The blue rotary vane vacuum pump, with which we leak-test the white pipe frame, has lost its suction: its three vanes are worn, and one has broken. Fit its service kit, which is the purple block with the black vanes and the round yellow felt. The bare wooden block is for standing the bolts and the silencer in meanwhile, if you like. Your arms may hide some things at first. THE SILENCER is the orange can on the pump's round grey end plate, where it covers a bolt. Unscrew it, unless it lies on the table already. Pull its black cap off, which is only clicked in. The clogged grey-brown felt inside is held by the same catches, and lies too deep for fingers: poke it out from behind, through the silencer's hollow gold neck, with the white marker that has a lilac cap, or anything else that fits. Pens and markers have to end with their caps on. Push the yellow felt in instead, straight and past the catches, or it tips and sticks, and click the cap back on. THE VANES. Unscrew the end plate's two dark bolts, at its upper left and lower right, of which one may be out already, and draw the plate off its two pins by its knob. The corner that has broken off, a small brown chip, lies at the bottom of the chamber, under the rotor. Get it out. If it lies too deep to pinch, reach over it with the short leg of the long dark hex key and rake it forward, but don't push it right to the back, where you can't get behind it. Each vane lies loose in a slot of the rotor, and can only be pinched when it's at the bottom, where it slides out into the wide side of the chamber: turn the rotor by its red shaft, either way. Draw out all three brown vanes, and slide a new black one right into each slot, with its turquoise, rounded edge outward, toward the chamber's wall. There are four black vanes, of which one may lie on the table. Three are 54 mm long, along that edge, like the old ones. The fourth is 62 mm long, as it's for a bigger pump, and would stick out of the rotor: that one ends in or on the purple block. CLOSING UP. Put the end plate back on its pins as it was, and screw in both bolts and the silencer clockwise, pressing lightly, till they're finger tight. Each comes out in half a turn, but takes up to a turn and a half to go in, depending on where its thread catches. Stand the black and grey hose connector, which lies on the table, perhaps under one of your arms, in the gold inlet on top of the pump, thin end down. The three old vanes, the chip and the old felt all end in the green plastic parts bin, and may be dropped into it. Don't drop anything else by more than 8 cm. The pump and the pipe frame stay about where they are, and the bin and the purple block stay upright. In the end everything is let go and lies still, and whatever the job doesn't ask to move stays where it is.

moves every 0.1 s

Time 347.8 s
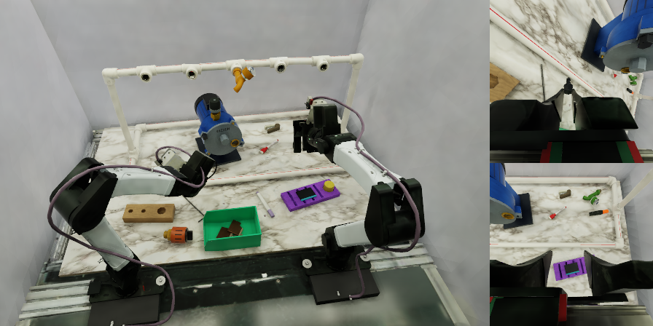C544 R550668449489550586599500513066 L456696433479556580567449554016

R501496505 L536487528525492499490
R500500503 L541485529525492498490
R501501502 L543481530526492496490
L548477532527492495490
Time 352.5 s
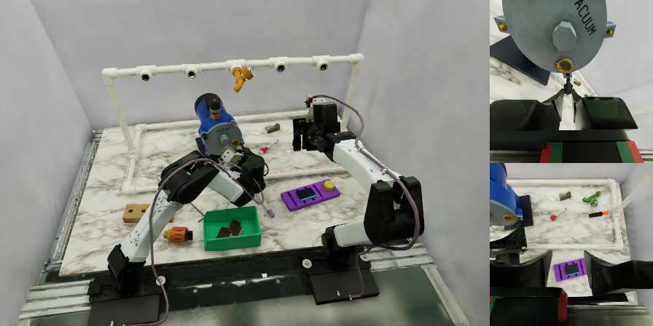C544 R550667451488550586599500514066 L499694468468498595558420518016

L498505508
L499503505
L500501503
hold
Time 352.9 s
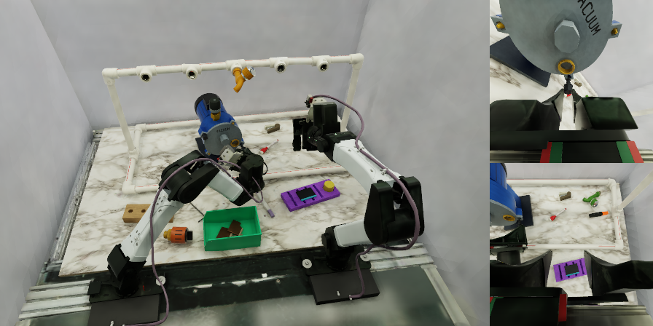C544 R550667451488550586599500514066 L499695470468498595558421518016

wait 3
L500501502
L499501503499500501490
L499502503
L499503502
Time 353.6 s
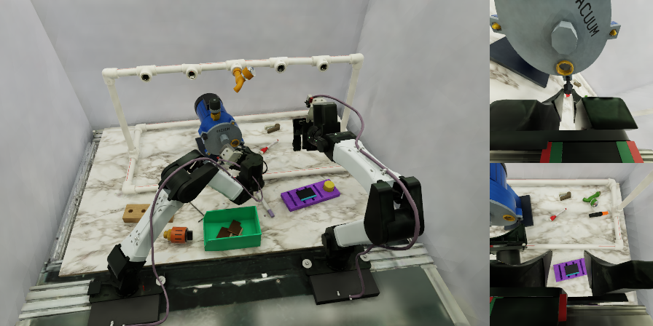C544 R550667451488550586599500514066 L499694471468498595558420518016

L500503500
L500504500
L500504499
L500503500
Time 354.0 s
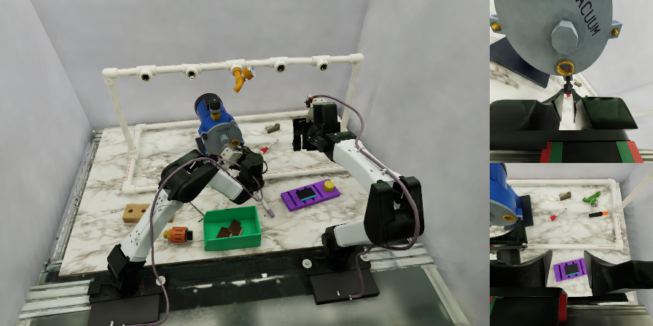C544 R550667451488550586599500514066 L499694471468498595558421519016

L499502502
L498501505
L497500507
L497499508501500495490
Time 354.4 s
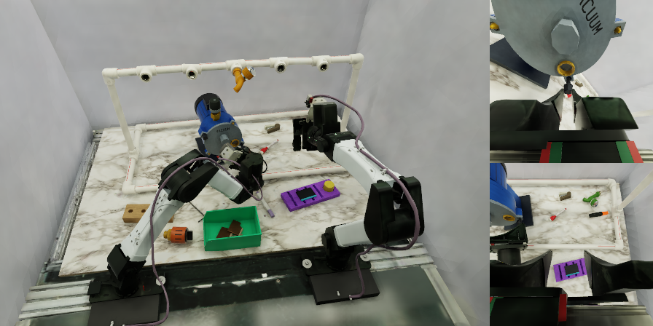C544 R550667451488550586599500514066 L499695472468499595559421519016

L497499507502500492490
L496500509504500486490
L500500500500500500490
L500500500500500500490
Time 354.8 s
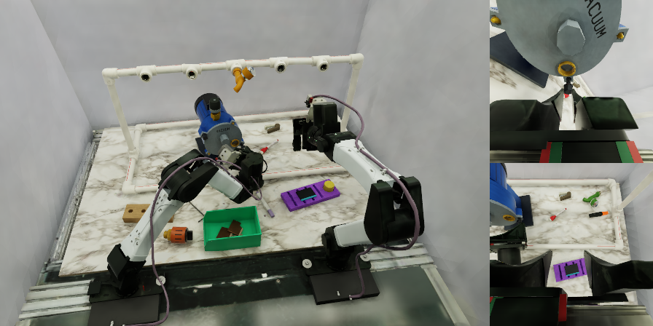C544 R550667451488550586599500514066 L498695472467499594553417518016

hold
hold
hold
L500500500497500509490
L500500501494500517490
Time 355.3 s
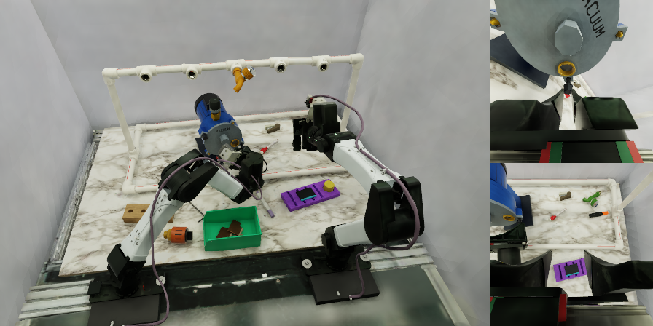C544 R550667451488550586599500514066 L498695472467499594556419519016

L500500502491500524490
L500500502490500528490
L499501502495500514490
L499501502500500498490
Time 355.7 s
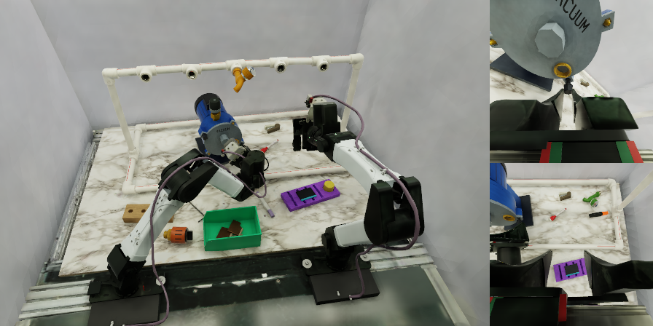C544 R550667451488550586599500514066 L498694472467499594570433524016

L499501502505501485490
L499501503508501477490
L498502503510501473490
L498501503511502470490
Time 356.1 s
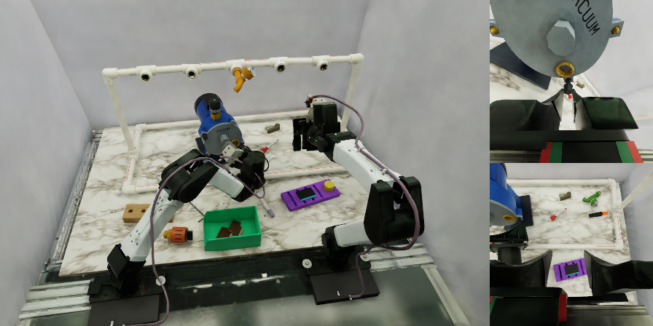C544 R550667451488550586599500514066 L498694473465499594558421521016

L498501502512503468490
L499502501513503468490
L501502498510502475490
L501502498507502483490
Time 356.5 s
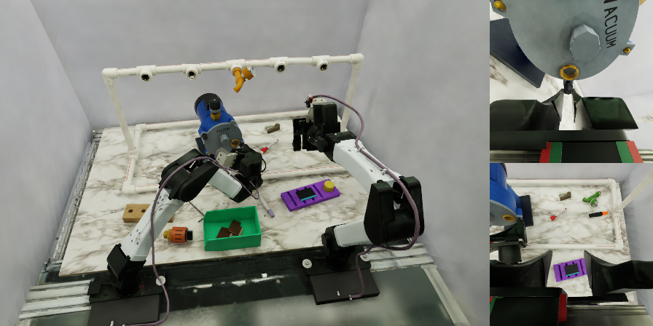C544 R550667451488550586599500514066 L498694474465499594537408513016

L500501498504502490490
L500501499503502494490
L500500500500500500490
hold
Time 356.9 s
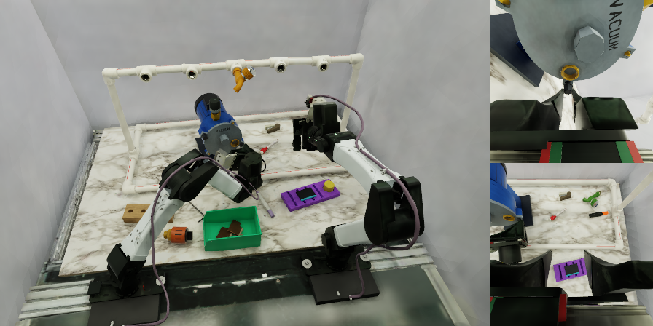C544 R550667451488550586599500514066 L498694474465499594533406512016

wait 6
L499500502500501500490
L498500506
L497500508500503500490
L496500511500504500490
L496500511500504500490
L496500510500504499490
L497500510493503520490
L499499505485501540490
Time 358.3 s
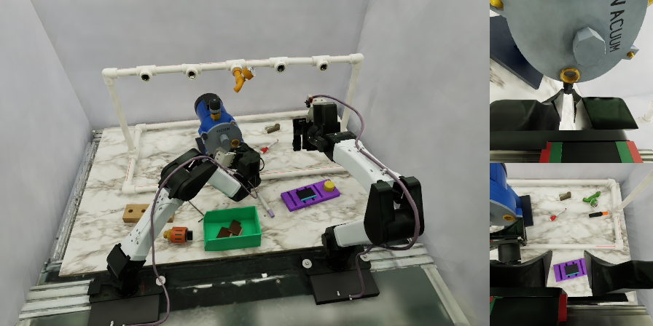C544 R550667451488550586599500514066 L497694476467499594540409513016

L499499505479501558490
L500499505475501568490
L500499504472501574490
L500499504472501576490
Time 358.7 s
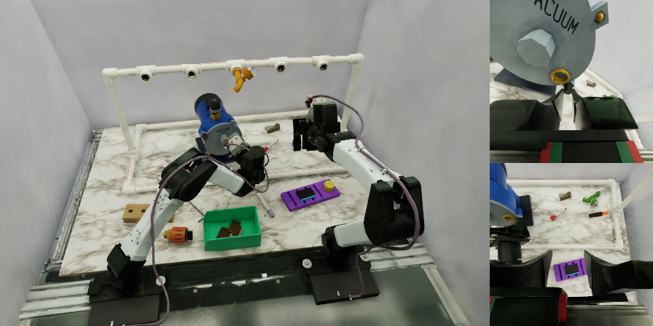C544 R550667451488550586599500514066 L497694476466499594578445528016

L500500503472501575490
L501500503473501575490
L501500503473501575490
L501500502473501575490
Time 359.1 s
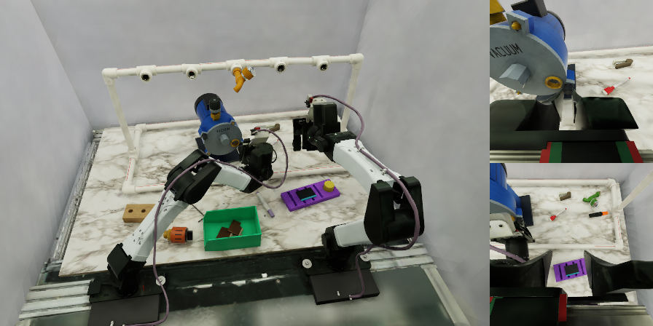C544 R550667451488550586599500514066 L497695476466499594590527533016

L501501502472502574490
L501501502472501574490
L501501502472501575490
L501501502472501575490
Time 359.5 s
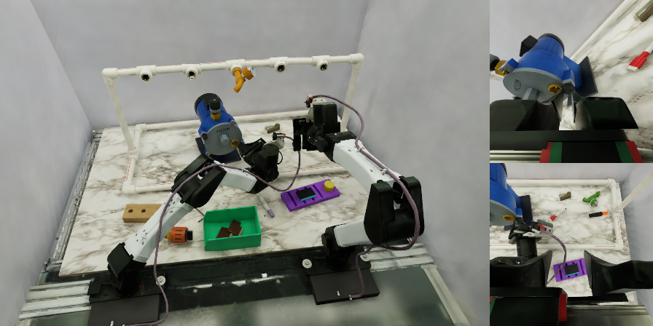C544 R550667451488550586599500514066 L497695476466499594548586518016

L501501502472501575490
L501502502473501575490
L501501502480501555490
L501501502488501534490
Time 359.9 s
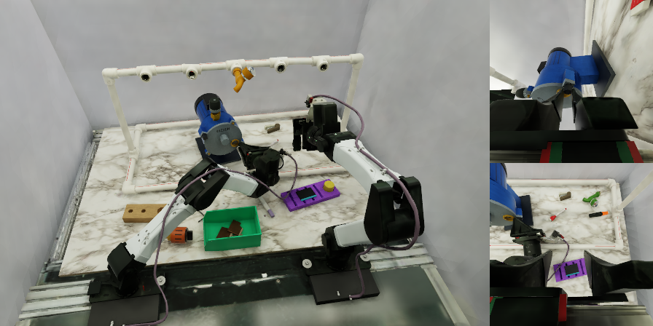C544 R550667451488550586599500514066 L497695476467499594485599496016

L501501503495501515490
L500501503498501506490
L500500500500500500490
L500500500500500500490
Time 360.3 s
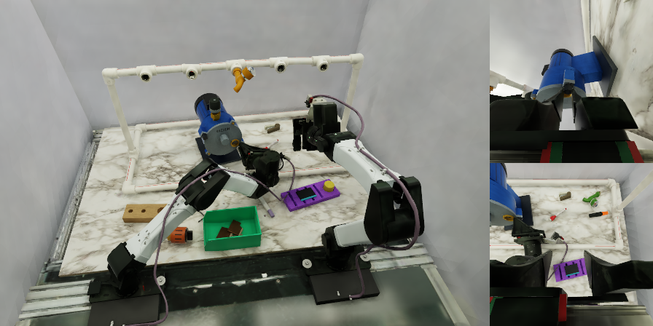C544 R550667451488550586599500514066 L497695476467500594475597492016

hold
hold
hold
hold
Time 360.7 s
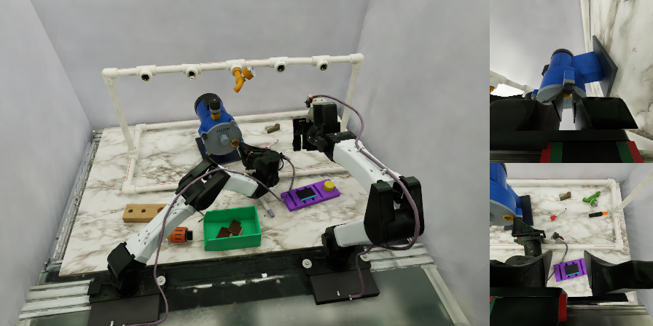C544 R550667451488550586599500514066 L497695476467500594475596492016

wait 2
L500500500500500499525
L500500500501500499525
L500500500501500499523
hold
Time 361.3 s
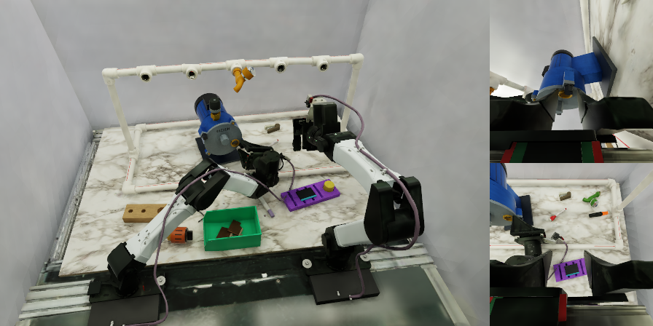C544 R550667451488550586599500514066 L497695477468500595474596491039

hold
L499499499
L499498499
L501499496
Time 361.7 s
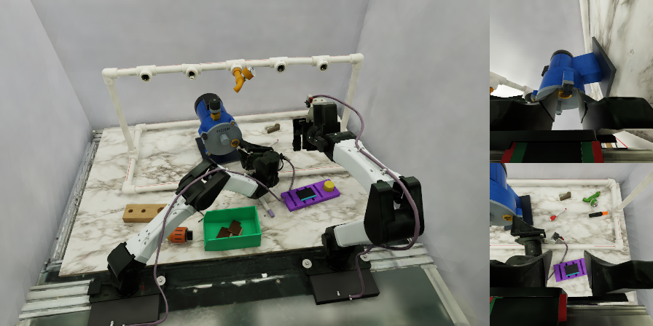C544 R550667451488550586599500514066 L497696477468500595475596492039

L502498493501501499500
L502498493
L502499494507501481500
L500499495513501463500
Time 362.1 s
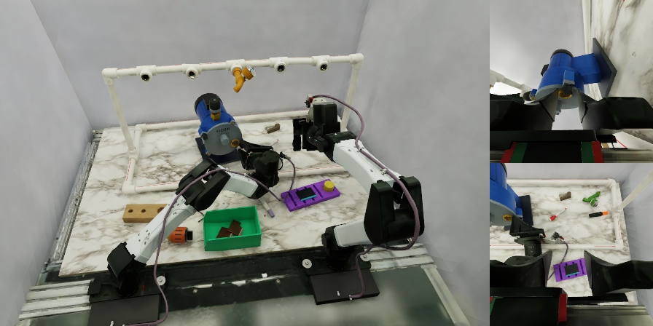C544 R550667451488550586599500514066 L497696477468499595482598495039

L499499495519501447500
L499496495522501438500
L499491495523501433500
L499488495524501430500
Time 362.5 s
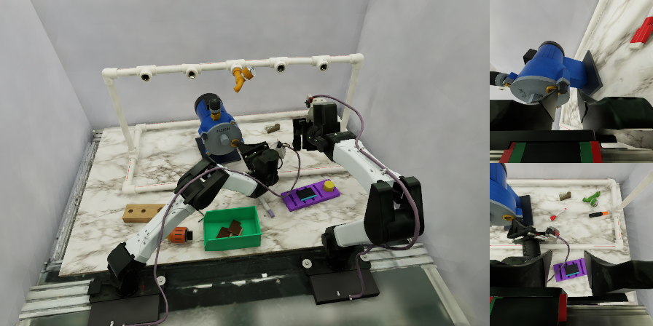C544 R550667451488550586599500514066 L497698476468499595536592513040

L500488495524501429500
L500487496525501429500
L501486496525502429500
L500484497526502429500
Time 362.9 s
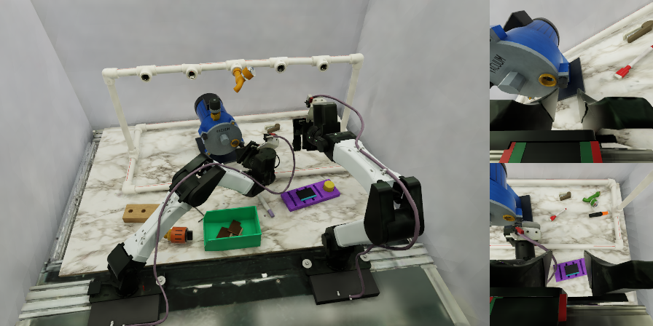C544 R550667451488550586599500514066 L497700475468500595583548528040

L500482498526502427500
L500480499527502426500
L501479502521501445500
L501478505515501464500
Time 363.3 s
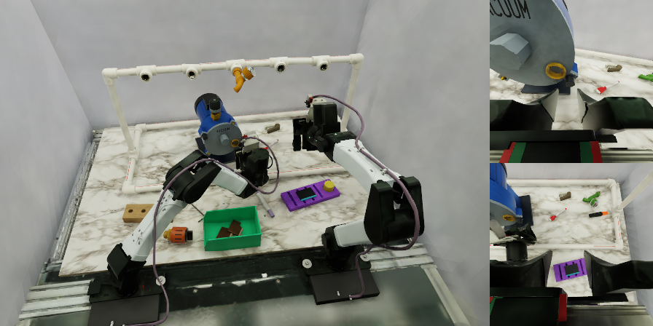C544 R550667451488550586599500514066 L497700475467500594594488533040

L502480504508501480500
L501482501505502490500
L501483500503502494500
L500483499502501497500
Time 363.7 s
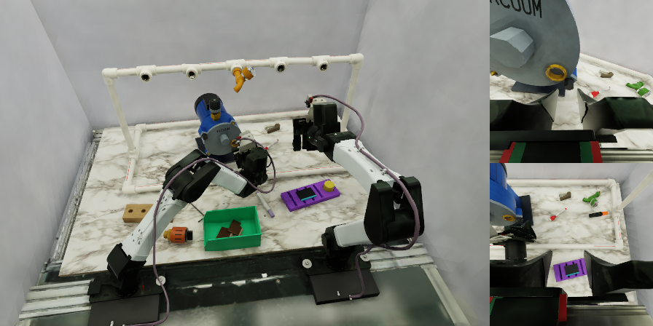C544 R550667451488550586599500514066 L497699476467500595592476532040

L500484498
L499484498
L499484498
L499486498
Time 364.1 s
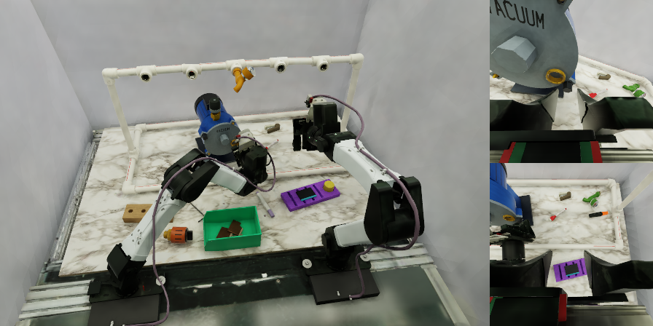C544 R550667451488550586599500514066 L497695476468499595591473531040

L499494498
L499503499
L499510499498501502500
L500509499
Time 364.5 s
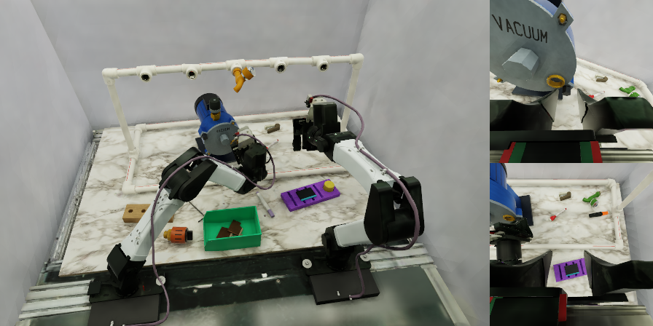C544 R550667451488550586599500514066 L497693476468498595591472530040

L500508500
L500505500
L500504500
L500504500
L500504500
L500503500
L500503500
L500503500
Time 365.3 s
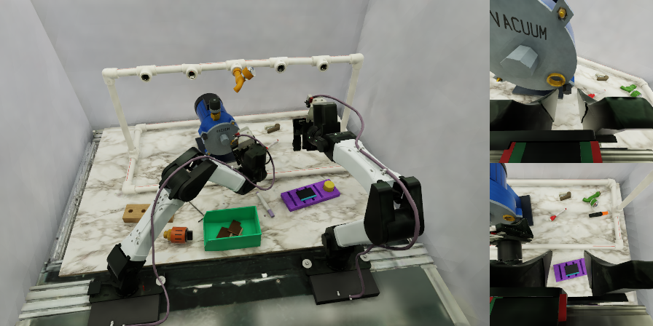C544 R550667451488550586599500514066 L497694476469499595592473530040

L500503500
L500503500
L500503500
L500503500
L500503500
L500503500499500500460
L500502500500500501460
L500502500500500501474
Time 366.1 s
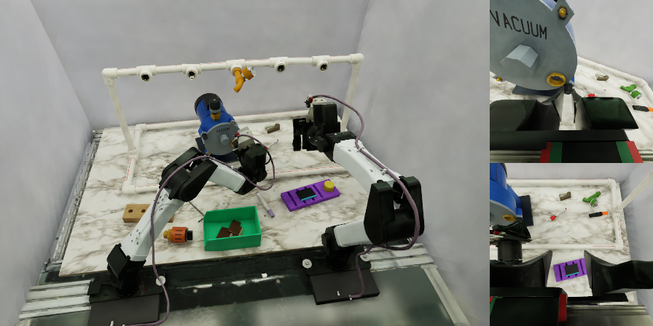C544 R550667451488550586599500514066 L497694476468499595592473530016

L500502500500500501485
L500502500500500500485
L500502500500500500485
hold
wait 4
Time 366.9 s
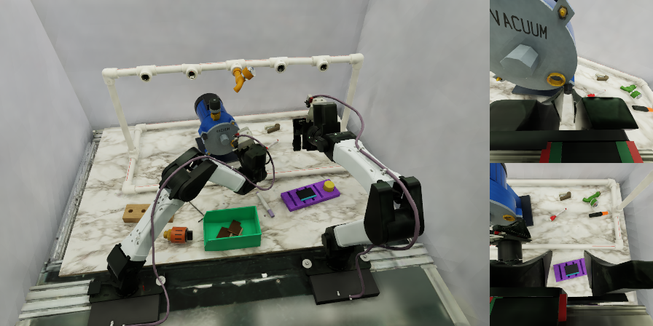C544 R550667451488550586599500514066 L497694476468499595591473530016

L500501501493499520490
L501501501486499538490
L501501502480498555490
L501501502476499565490
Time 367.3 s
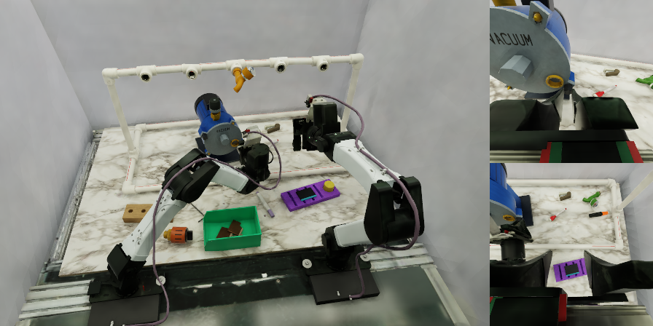C544 R550667451488550586599500514066 L497694476467498594594503533016

L501502502474499570490
L501502502473500572490
L501503502472500573490
L501503502471500574490
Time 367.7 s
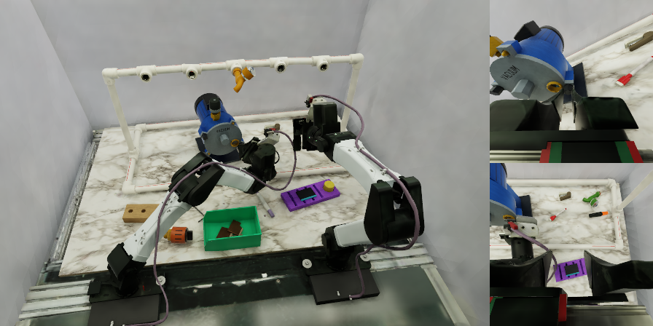C544 R550667451488550586599500514066 L497694476467497594574561528016

L500500500500500500490
L500500500500500500490
L500501500502500493490
hold
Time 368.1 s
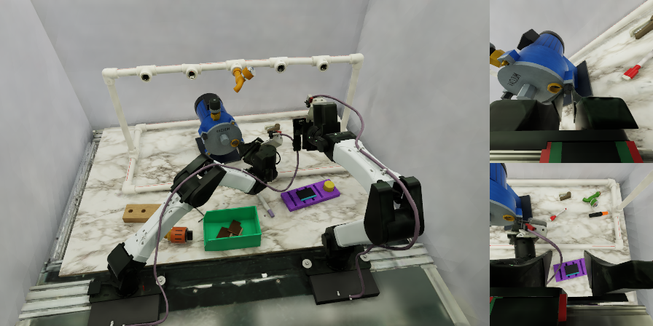C544 R550667451488550586599500514066 L497694476467496594568568527016

hold
L500501500500500499525
L500501500500500499525
L500501500500500499522
hold
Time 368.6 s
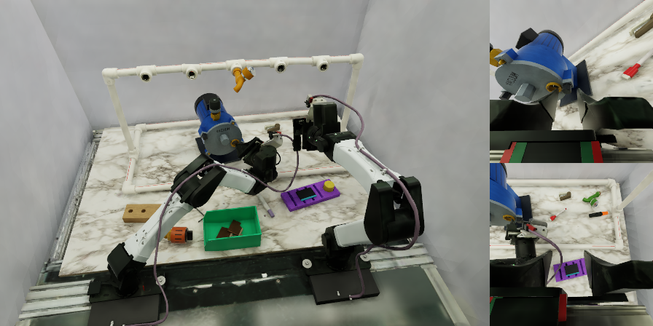C544 R550667451488550586599500514066 L498695476467497594568569526040

L500497500
L500497500
L500497500
L503497492499501499500
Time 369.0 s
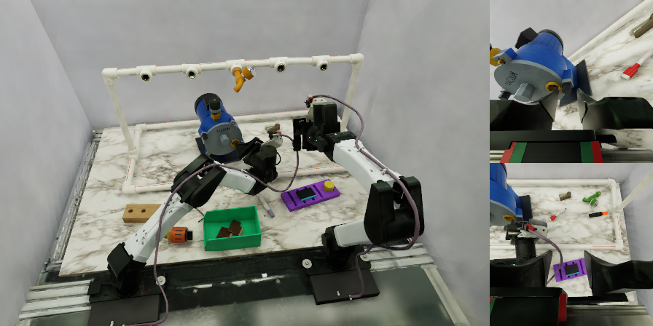C544 R550667451488550586599500514066 L498695476467497594568568526040

L505497486498502499500
L505496485497502499500
L507484485
L510470485502501495500
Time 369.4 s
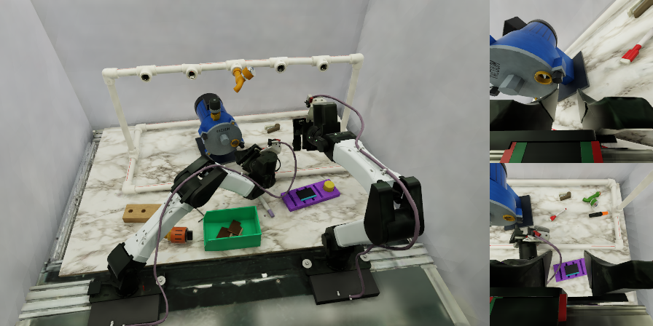C544 R550667451488550586599500514066 L496703474467502595565573521040

L511463485504501494500
L509462486504500494500
L507466487504499495500
L505469487504499496500
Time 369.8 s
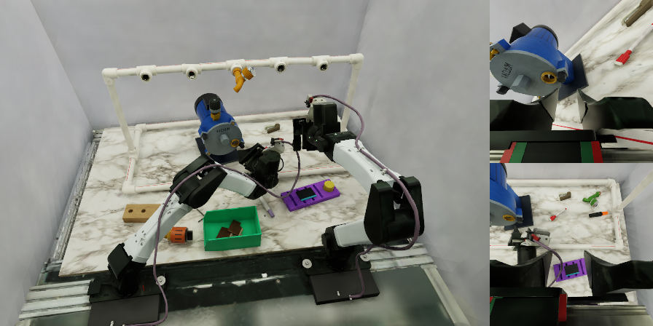C544 R550667451488550586599500514066 L499699471470502595567571520040

L503471486503498497500
L503470487503498496500
L503469490504498496500
L502468493504498495500
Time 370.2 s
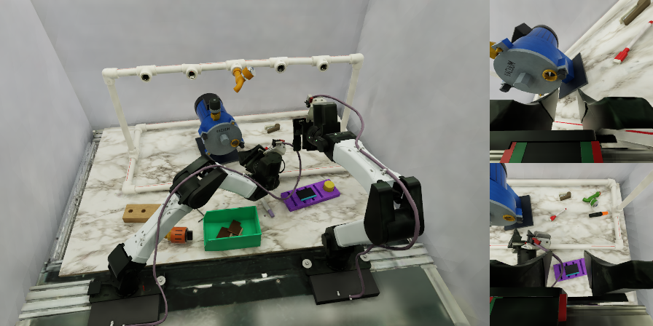C544 R550667451488550586599500514066 L500699469470502595567572520040

L501471494504498496500
L500472494504498496500
L500472494504498496500
L501474495504498496500
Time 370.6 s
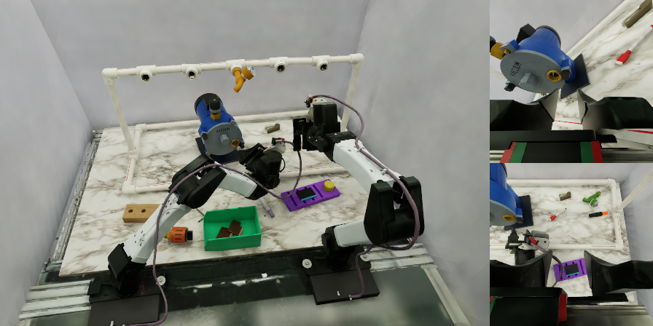C544 R550667451488550586599500514066 L500695468469501595568570522040

L502480496503499497500
L501491498
hold
L500504501
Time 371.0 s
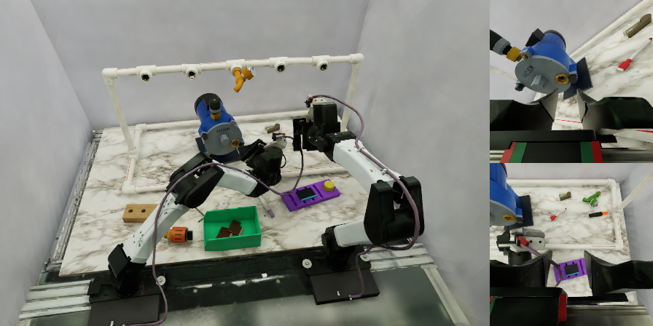C544 R550667451488550586599500514066 L500691467468500595569568524040

L500504501
L500504501
L500504501
L500504501
L500504501
L500504501
L500504501
L500504501
L500504501
L500504501
L500504501
L500504501
L500504501
L500504500
L500504500
L495502495499499495538
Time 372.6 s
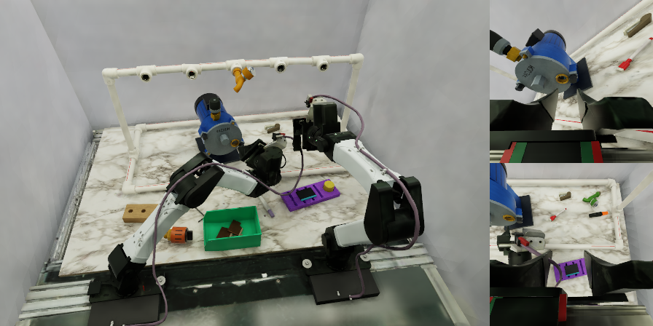C544 R550667451488550586599500514066 L500691467468500595569568524040

L488501491498497489538
L480499484497495483527
L475489479496494477500
L472477475497492472500
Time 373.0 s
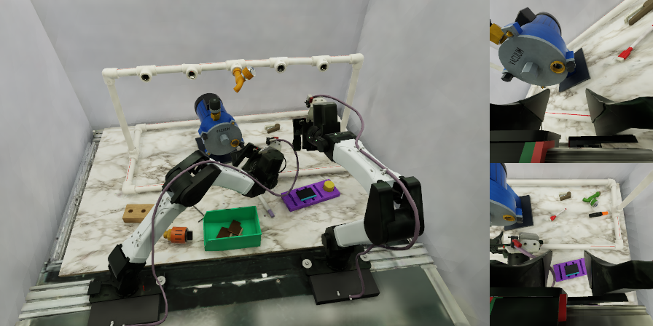C544 R550667451488550586599500514066 L497697464467507594574564521077

L470474473497490469500
L469484470495490470500
L466496468492490473500
L465502467490490475500
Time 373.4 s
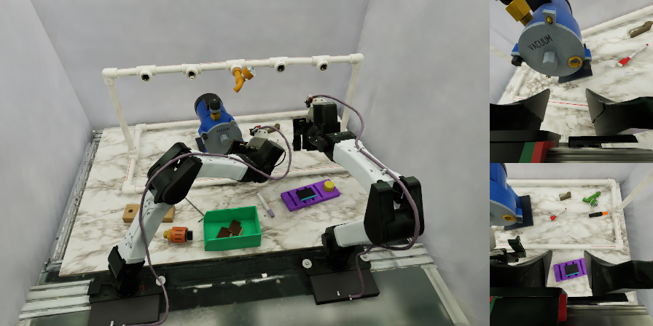C544 R550667451488550586599500514066 L491690457464522590589537527077

L463502466489489475500
L463499465489488475500
L464496464489488474500
L465495464489487475500
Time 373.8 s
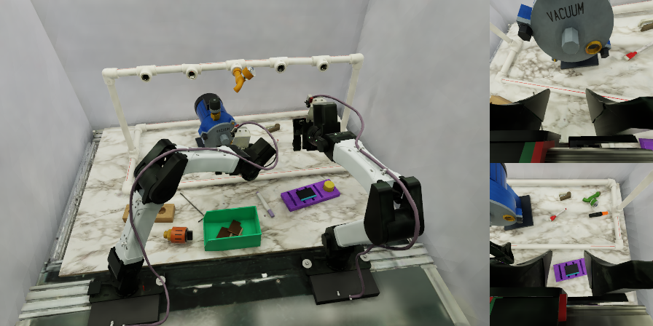C544 R550667451488550586599500514066 L483692449463540584593519532077

L466495463489487475500
L468496463488486476500
L468497462488486476500
L469497462487485477500
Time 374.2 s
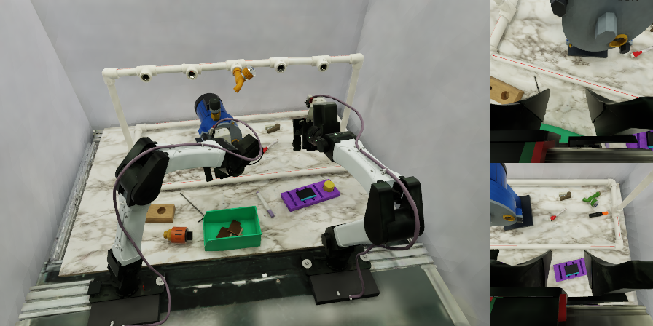C544 R550667451488550586599500514066 L475691441465557574591501542077

L469497461487485478500
L471496461487484478500
L471498459487484479500
L472498458486483479500
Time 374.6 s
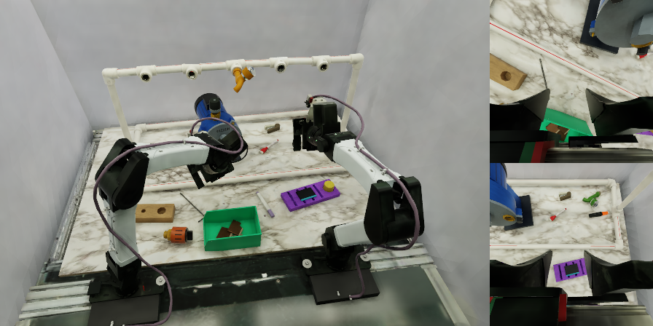C544 R550667451488550586599500514066 L469691432470572562582487555077

L472499458486483480500
L473498458485482481500
L473499457485481482500
L474499456484481482500
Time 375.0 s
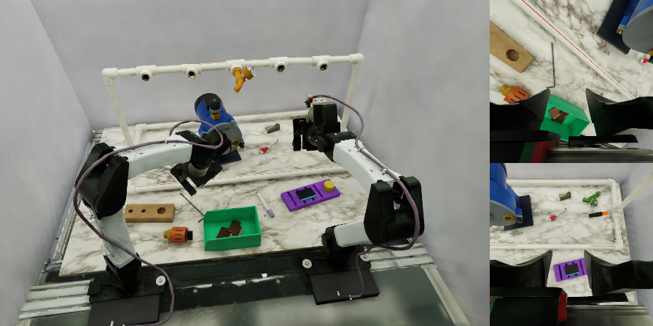C544 R550667451488550586599500514066 L462691424476584549569479569077

L473500454484481483500
L474500454484480484500
L475500453484480485500
L476500453483479485500
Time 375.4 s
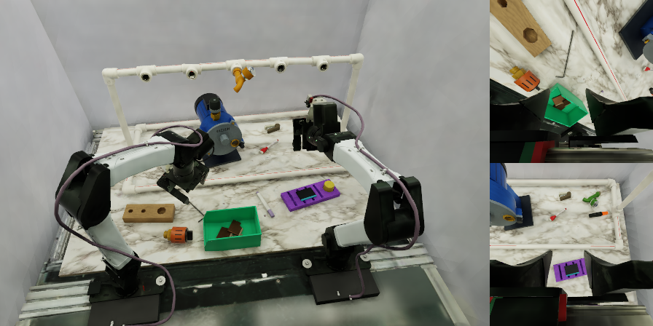C544 R550667451488550586599500514066 L456690414484592535551478583077

L476500452482479486500
L476500452482478487500
L477500451482478487500
L478501450481478488500
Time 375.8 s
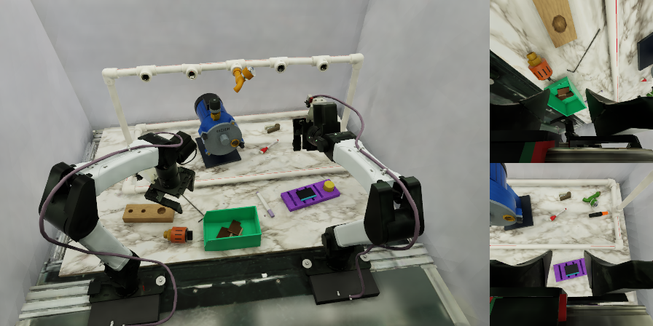C544 R550667451488550586599500514066 L450690405492598520530483594077

L478501449481477489500
L482511453482480491500
L485519458484484494500
L489523465486487496500
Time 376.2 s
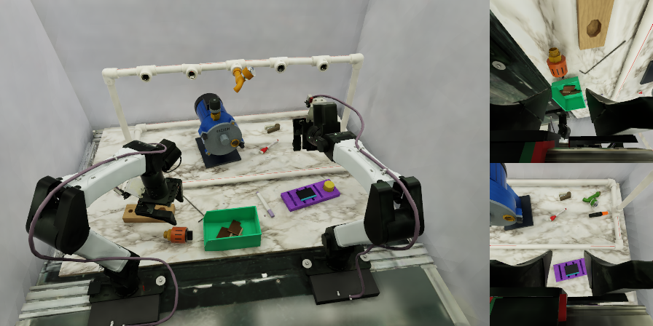C544 R550667451488550586599500514066 L445692397499600509513492599077

L493521475490491497500
L496517484494494498500
L498514490497496498500
L498512492498497499500
